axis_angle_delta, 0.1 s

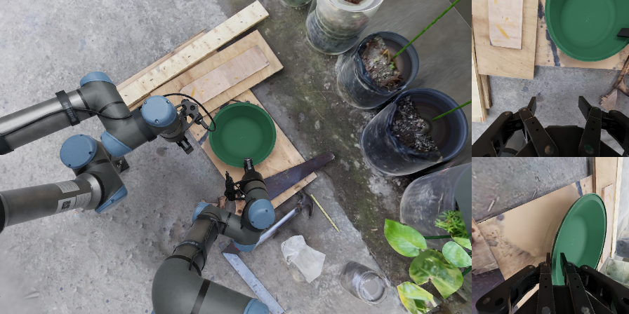R 464 2 59, 22 60 -77, 26 72 64, 19. L 299 175 182, 0 1 -100, 15 -99 -1, 76. Camera 339 -129 1202, 9 15 -99, 86 -52 0

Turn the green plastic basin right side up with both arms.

right position: -0.2 -0.5 0.8; rotation: 0.93 -0.20 0.29 0.1; gripper: 3.6
left position: 0.0 0.0 0.1; rotation: -0.05 0.05 1.00 0.1; gripper: 7.6
